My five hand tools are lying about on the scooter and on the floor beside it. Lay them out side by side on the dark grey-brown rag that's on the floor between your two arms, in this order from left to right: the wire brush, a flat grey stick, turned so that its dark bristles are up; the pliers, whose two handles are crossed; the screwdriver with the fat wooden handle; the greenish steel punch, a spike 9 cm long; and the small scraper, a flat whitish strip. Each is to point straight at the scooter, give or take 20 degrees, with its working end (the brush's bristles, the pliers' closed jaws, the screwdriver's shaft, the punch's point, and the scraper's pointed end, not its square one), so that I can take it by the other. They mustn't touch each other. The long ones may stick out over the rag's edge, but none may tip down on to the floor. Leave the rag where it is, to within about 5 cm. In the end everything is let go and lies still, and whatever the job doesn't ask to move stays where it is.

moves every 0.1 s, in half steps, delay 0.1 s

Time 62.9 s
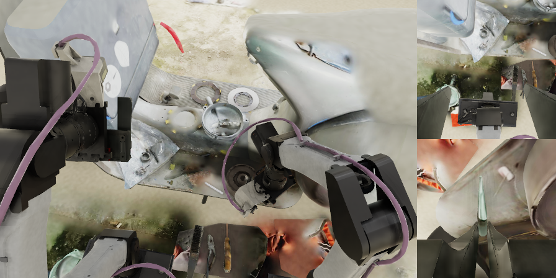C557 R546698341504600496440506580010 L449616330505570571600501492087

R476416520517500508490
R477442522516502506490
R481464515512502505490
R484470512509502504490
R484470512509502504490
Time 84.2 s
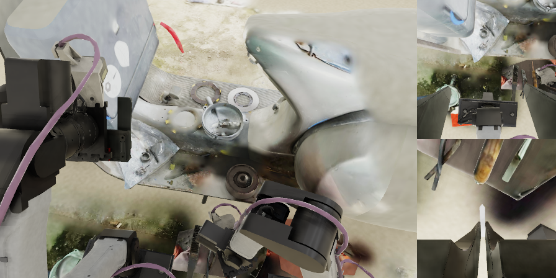C557 R515736295495599512596501527005 L449616330505570571600501492087

R582550525500550492500
R587532526501548489500
R573516529506542490500
R564510525506536492500
R554520511504524491500
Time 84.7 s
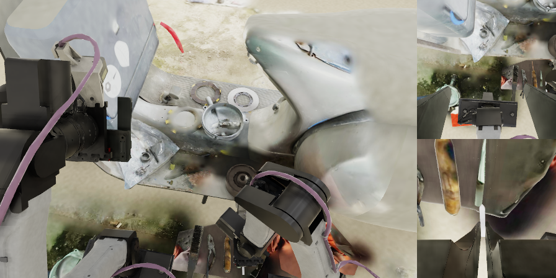C557 R524741305497598517600504495005 L449616330505570571600501492087

R548530500501516489500
R543530489499508488500
R540528488497506488500
R533526492500506490500
R531526492498504490500
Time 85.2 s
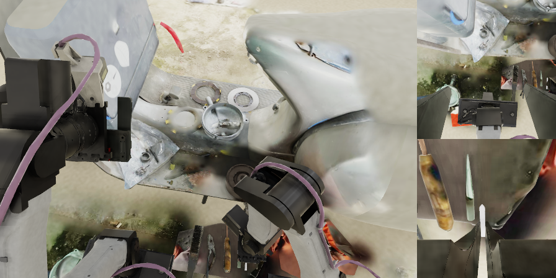C557 R526745306499598518600502491005 L449616330505570571600501492087

R527526493500504492500
R524524496500504492500
R527524493498502492500
R527518493498502492500
R527512491500502492500
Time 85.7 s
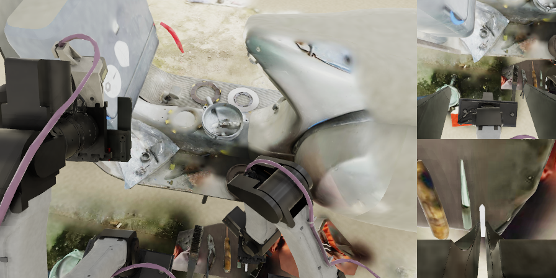C557 R526748306500598517599502490005 L449616330505570571600501492087

R525508492500502492500
R524508490500502492500
R524508490498500492500
R524508490498500492500
R522506490498500492500
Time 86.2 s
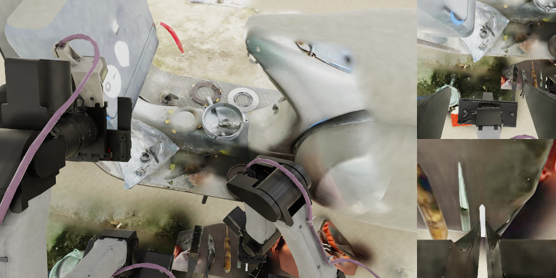C557 R527749306501598517599501489005 L449616330505570571600501492087

R519504493
R515502492
R511502493
R505500495
hold
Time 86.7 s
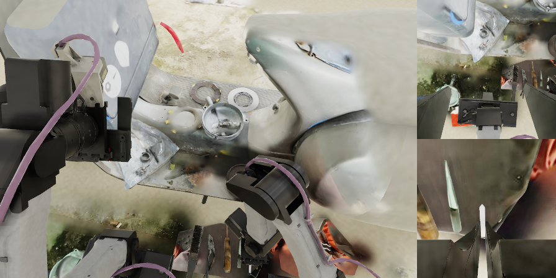C557 R529749305504598517599498489005 L449616330505570571600501492087

hold
hold
R500500500500500502514
R500500500500500502512
R500500500500500500507
hold
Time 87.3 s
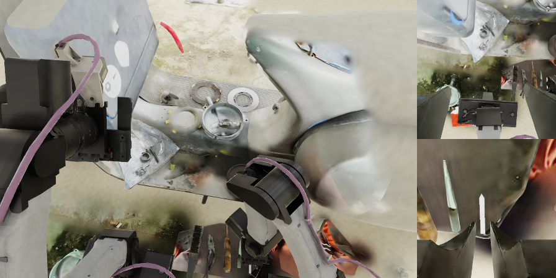C557 R530749305503598517599499489017 L449616330505570571600501492087

hold
hold
R498488499
R497476497
R494464500
R487454507505502505500
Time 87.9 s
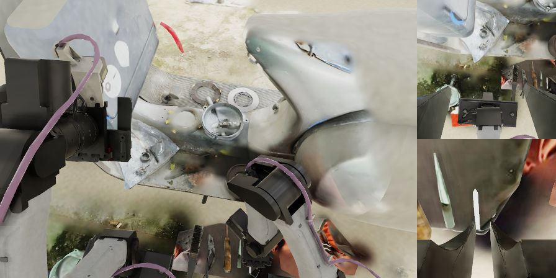C557 R531747303506599515599496489017 L449616330505570571600501492087

R484458502504500507500
R483464492501498506500
R477482467493492506500
R471496450485486508500
R466494438484484508500
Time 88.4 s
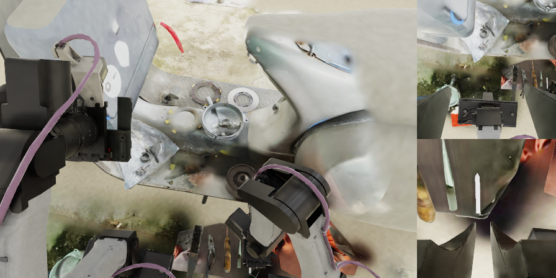C557 R529742300504599514600497495017 L449616330505570571600501492087

R466488432481482507500
R465458436486480503500
R458428449493480506500
R444392481505478513500
R445376502512476514500
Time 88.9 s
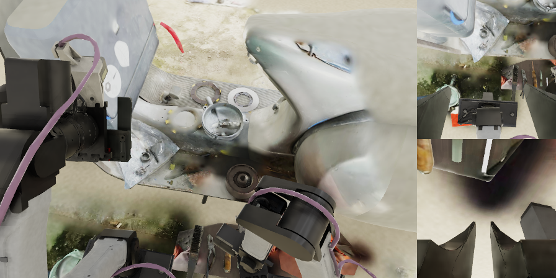C557 R527733288507600505599492513017 L449616330505570571600501492087

R454368530514476515511
R460364553519474518511
R500500500500500500507
R500500500500500500500
R494492500
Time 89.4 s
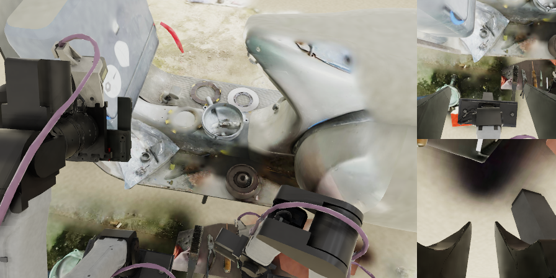C557 R530730285511599503598489516028 L449616330505570571600501492087

R486498503
R488500503
R488500503
R473506507501496506500
R457510511502492508500
R434510517500482510500
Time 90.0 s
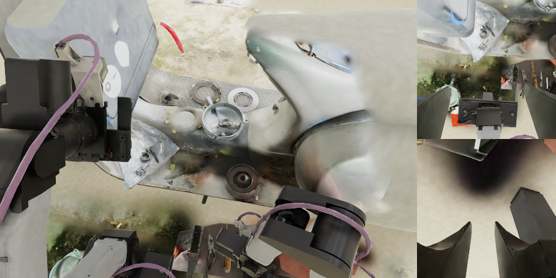C557 R529731286511599503598489517028 L449616330505570571600501492087

R415504523501472514500
R413496530500462515500
R419486531500454515500
R433476529499448513500
R447468528499444511500
